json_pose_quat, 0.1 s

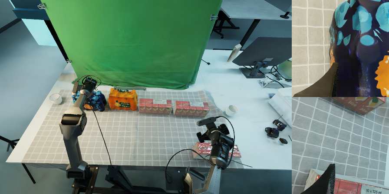R 215 -398 205, 54 -25 -80, 22 -88 42, 99. L 471 396 146, 23 44 -87, 97 -1 25, 94. Camera -103 -32 890, 62 0 -78, 4 -100 3
{"right": {"position": [0.215, -0.398, 0.205], "rotation": [0.179, 0.935, 0.165, 0.258], "gripper": 0.099}, "left": {"position": [0.471, 0.396, 0.146], "rotation": [0.072, -0.667, -0.699, -0.246], "gripper": 0.094}}

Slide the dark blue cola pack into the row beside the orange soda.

{"left": {"position": [0.482, 0.375, 0.147], "rotation": [0.049, -0.657, -0.706, -0.258], "gripper": 0.055}}
